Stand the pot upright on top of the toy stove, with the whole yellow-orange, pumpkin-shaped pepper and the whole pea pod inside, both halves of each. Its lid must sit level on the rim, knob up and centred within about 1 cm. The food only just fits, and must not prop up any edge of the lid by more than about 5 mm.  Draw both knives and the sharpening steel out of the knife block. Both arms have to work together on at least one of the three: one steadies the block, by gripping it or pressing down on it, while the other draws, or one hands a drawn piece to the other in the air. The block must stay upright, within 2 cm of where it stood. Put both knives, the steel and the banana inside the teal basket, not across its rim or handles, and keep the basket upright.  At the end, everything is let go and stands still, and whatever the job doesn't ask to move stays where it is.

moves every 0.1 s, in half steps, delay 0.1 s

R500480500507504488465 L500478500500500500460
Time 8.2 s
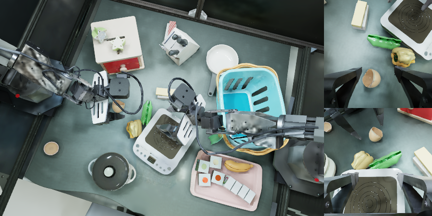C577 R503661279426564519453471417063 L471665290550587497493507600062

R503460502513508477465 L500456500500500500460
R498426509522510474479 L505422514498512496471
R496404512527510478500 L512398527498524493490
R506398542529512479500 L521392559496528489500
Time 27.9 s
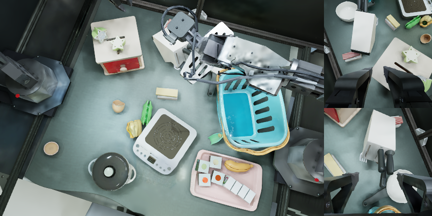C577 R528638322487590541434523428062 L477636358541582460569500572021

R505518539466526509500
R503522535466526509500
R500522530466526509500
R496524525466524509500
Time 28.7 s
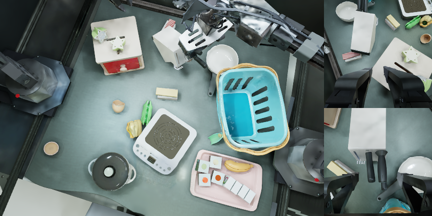C577 R529647327488599510416495445062 L477636358541582460569500572021

R493522512
R493516512
R496518509
R497522508
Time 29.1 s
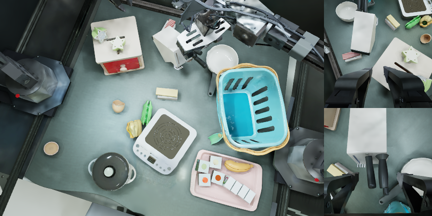C577 R528648328487599510416495446062 L477636358541582460569500572021

R497526508
R497528508
R500522507
R500516507
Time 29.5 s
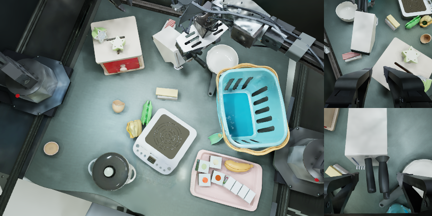C577 R528651328487599510416495446062 L477636358541582460569500572021

R499512504
R500512507
R500508507
R501510506
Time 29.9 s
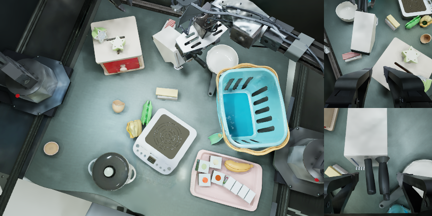C577 R528652328487599510416495446062 L477636358541582460569500572021

R501506506
R502502507
hold
hold
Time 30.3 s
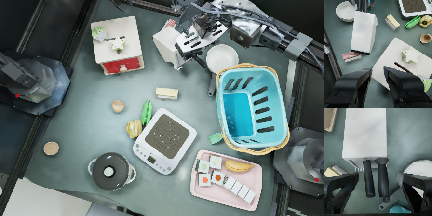C577 R528652329487599510416494447062 L477636358541582460569500572021

hold
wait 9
R500500500500500500460
R498500499500500500460
R500500500500500500460
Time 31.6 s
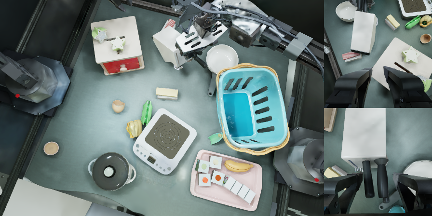C577 R528653329487599510416494447030 L477636358541582460569500572021

R500500500500500500471
R500500500500500500472
R500500500500500500472
hold
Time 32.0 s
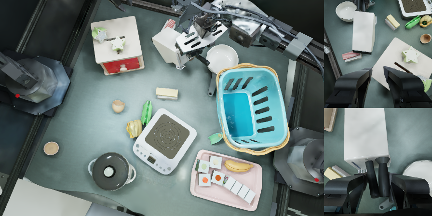C577 R528653329487599509416494447030 L477636358541582460569500572021

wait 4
R496500495502506501490
R496502489503514502490
R495504486505516504490
R495502484505516504490
R493500482504518501490
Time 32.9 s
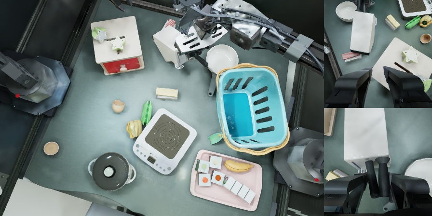C577 R527653328486598513411493455030 L477636358541582460569500572021

R495502481503516500490
R492500481504516501490
R490502480504518501490
R492500481503516500490
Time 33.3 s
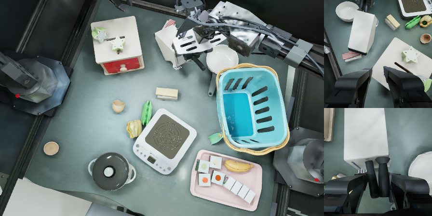C577 R526654327487598516406493466030 L477636358541582460569500572021

R489500482503516500490
R489500482503518500490
R488500483503516500490
R485498483501516498490
